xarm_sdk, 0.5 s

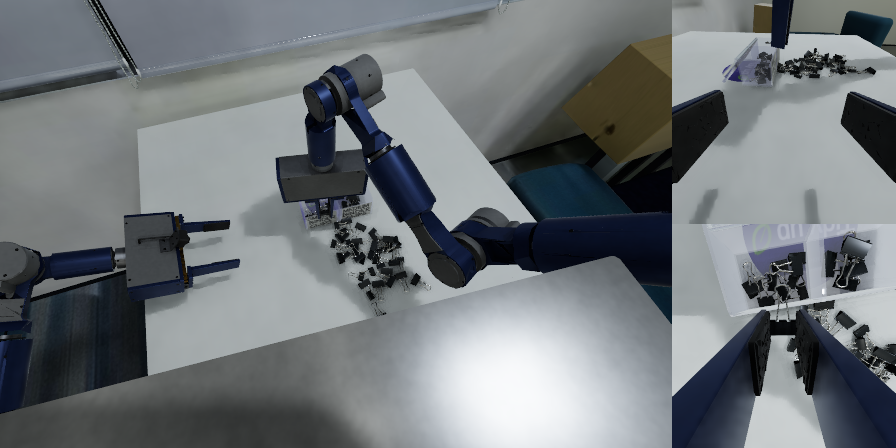R 496 -83 83, 11 -1 -99, -12 -99 0, 17. L 464 124 85, 11 -93 -35, -99 -12 0, 86. Base. Head -14 58. Camera 117 -14 655, 51 -13 -85, -25 -97 0
right.set_servo_cartesian([496.2, -83.5, 83.4, 179.9, -6.6, -6.8])
right.set_gripper_position(172)
left.set_servo_cartesian([463.8, 123.9, 85.5, -179.5, -69.4, -83.5])
left.set_gripper_position(850)
base.move(0.0, 0.0, 0.0)
head.move(-14.1, 58.0)

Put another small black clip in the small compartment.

right.set_servo_cartesian([523.6, -87.4, 83.2, 179.6, -9.1, -1.8])
right.set_gripper_position(39)
left.set_servo_cartesian([464.0, 124.2, 85.3, -179.6, -69.3, -83.4])
head.move(-14.0, 57.9)
